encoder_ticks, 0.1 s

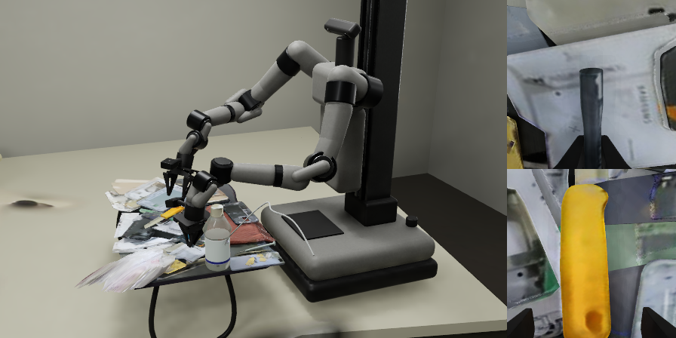R joints -34 27 -39 -96 26 67 -16, 534 -85 94, 33 26 -90, 70 -71 5, 53. L joints -19 14 -14 -88 -61 41 -89, 559 190 53, 10 -15 -98, -91 -42 -3, 8. Camera 921 1696 840, -32 -88 -34, -94 35 0
1658,2354,1610,958,2347,2816,1870,53,1827,2213,1888,1046,1358,2510,1032,8

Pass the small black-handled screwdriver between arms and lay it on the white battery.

1658,2354,1610,958,2347,2816,1870,54,1817,2208,1867,1073,1384,2517,1064,0
